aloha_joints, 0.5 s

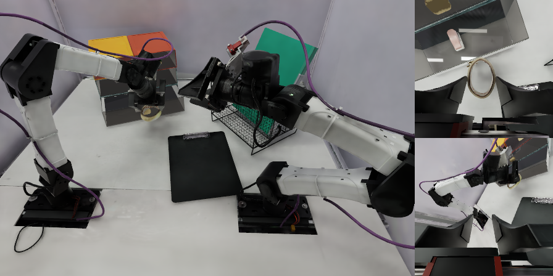R joints 55 31 39 -15 0 48, 128 -71 297, 57 81 -11, 50 -45 -74, 50. L joints -36 99 67 -22 -24 -29, 371 112 94, 68 2 -73, 3 -100 0, 73. Camera -437 -137 637, 76 3 -65, 4 -100 0
[-0.625, 1.722, 1.172, -0.386, -0.416, -0.510, 0.81, 0.962, 0.540, 0.688, -0.266, 0.004, 0.842, 0.55]

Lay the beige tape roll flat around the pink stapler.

[-0.538, 1.765, 1.280, -0.495, -0.537, -0.658, 0.35, 0.962, 0.540, 0.688, -0.266, 0.004, 0.842, 0.54]
